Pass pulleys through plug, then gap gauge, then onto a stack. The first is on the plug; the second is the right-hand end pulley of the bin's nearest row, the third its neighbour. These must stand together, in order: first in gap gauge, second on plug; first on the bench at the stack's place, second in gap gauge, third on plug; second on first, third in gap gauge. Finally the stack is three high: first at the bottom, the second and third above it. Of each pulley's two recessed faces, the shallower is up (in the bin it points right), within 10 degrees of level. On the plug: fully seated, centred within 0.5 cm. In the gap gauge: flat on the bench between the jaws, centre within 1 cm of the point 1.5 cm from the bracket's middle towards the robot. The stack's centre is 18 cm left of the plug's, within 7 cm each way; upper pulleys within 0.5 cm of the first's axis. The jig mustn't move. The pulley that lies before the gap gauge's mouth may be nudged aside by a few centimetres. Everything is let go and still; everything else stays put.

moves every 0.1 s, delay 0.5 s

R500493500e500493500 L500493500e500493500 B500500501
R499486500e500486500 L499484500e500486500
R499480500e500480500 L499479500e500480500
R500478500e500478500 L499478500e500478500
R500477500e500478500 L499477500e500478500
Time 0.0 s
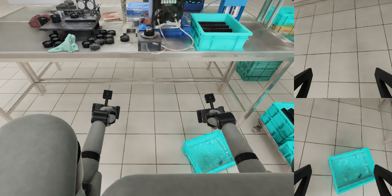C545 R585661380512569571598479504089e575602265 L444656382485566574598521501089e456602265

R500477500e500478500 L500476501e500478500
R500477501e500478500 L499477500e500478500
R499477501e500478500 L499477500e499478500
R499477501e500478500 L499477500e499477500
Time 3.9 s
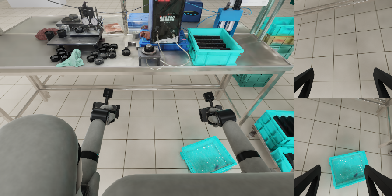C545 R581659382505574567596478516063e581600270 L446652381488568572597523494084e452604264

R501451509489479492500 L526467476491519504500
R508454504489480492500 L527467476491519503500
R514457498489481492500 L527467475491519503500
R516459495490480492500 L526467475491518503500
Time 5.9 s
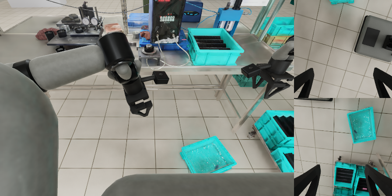C545 R611598353500599488489512599064e617527270 L496599337524597510528503404084e422540284

R501498499
hold
hold
hold
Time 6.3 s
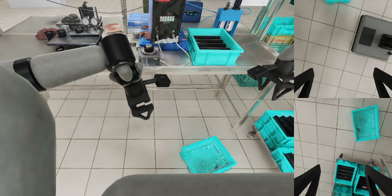C545 R613597351501599487488513598064e618526268 L497600336525597507527500404084e423539284

B505500500
B510501499
B515501499
B518502498
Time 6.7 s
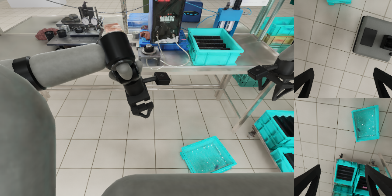C545 R613597351501599486488514598064e618525268 L496600336524597508527501404084e423539284

B519502498
B519503498
B519503499
B519503499
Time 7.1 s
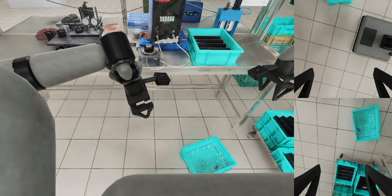C545 R613597352501599486488514598064e618525269 L496600337525597508527501404084e423538285

B519503499
B519503498
B519503498
B519503498
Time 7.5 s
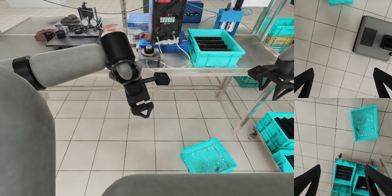C545 R617594352501599486488514598064e621522269 L500597338525597507527501404084e426535286

B519503498
B519504498
B519504498
B520504498
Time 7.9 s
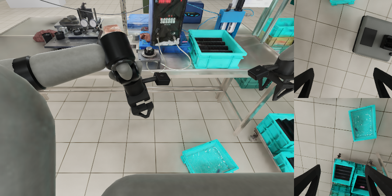C545 R614597351501599486489514598064e617525268 L497600338525597507526501403084e422538287

B520503498
B520503498
B519503498
B519503498
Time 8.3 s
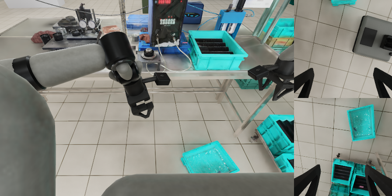C546 R615602352501599486488514598064e619530269 L498605337525597508527501404084e424543286

B519503498
B519503499
B519503499
B519503498
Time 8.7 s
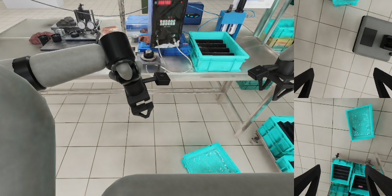C545 R614597349501599486489514598064e617525266 L496600336525597507526501404084e422538284

B519503498
B519504498
B519504498
B519504498
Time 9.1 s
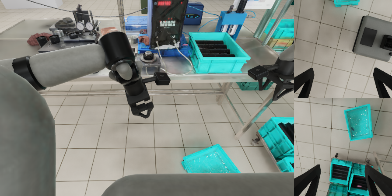C545 R612595351501599486488514598064e616523269 L495598338525597507527501404084e421536286

B519503498
B519503498
B519503498
B519503498
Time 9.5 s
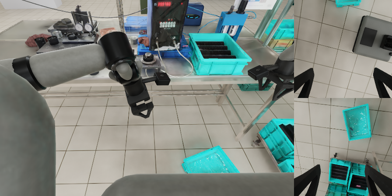C546 R615598349501599486489514598064e619526266 L498600336525597507526501404084e424539285

B519503498
B520503498
B520503498
B520504498
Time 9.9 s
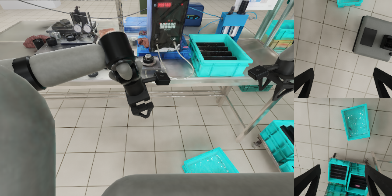C546 R616598352501599486488514598064e620526270 L499600338525597508527501404084e425538286

B519504498
B519504498
B519503498
B519503498
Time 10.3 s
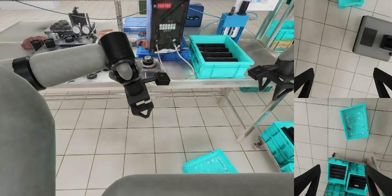C545 R615596351501599486489514598064e618524268 L498598338525597507526501403084e423536287

B519503498
B519503498
B519503498
B519503498
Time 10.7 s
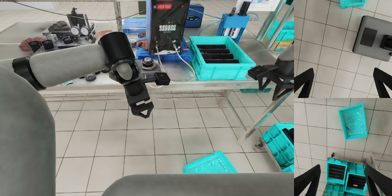C545 R617596353501599486488514598064e621524271 L500599339525597507527501404084e426537288

B519503498
B519503498
B519504498
B519504499
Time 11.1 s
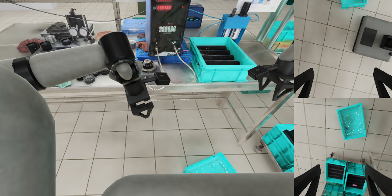C545 R614594346501599486490514599064e617522264 L497596334525597507525501403084e422535284

B519504498
B519503498
B519503498
B519503498
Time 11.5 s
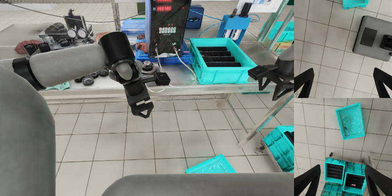C545 R611595351501599486488514598064e615523269 L494597337525597507527501404084e421536285

B519503498
B519503498
B519503498
B519503498
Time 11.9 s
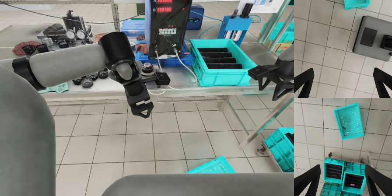C544 R616595351501599486489514598064e619523269 L498598338525597507526501404084e424536287

B519504498
B519504499
B519504499
B520503498
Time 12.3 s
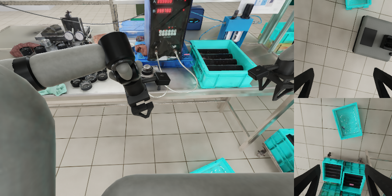C545 R615597351501599486489514598064e619525268 L498599338525597507526501404084e424538286

B520503498
B520503498
B519503498
B519503498
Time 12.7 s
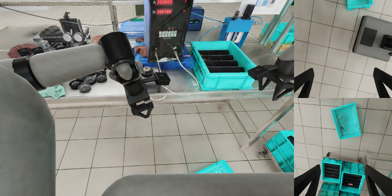C545 R618599351501599486489514598064e621527268 L501602338525597507526501403084e427540287

B519503498
B519503498
B519504498
B519504498
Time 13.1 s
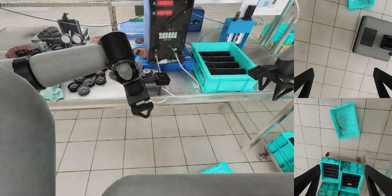C545 R616598353501599486487514598064e620526270 L499601338525597508528501404084e426539285

B519504498
B519503498
B519503498
B519503498
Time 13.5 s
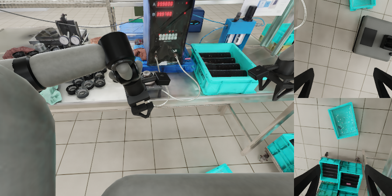C547 R616598350501599486489514598064e620526267 L499600337525597507527501404084e425538285

B519503498
B519503499
B519503499
B519503498
